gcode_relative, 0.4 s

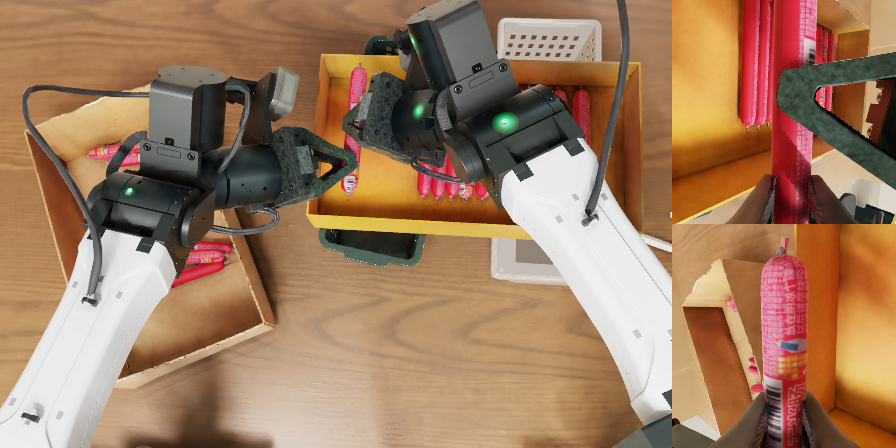R 395 38 221, 25 66 -71, -7 -72 -69, 16. L 350 53 226, 28 -76 -58, -1 -61 79, 17. Camera 144 -3 875, 21 9 -97, 2 -100 -9

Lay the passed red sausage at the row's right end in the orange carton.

T1 G91 G1 X-0.2 Y0.2 Z-0.1 A0.0 B0.0 C0.0 S9.8
T2 G91 G1 X0.3 Y-0.4 Z-0.2 A0.0 B0.0 C0.0 S35.8
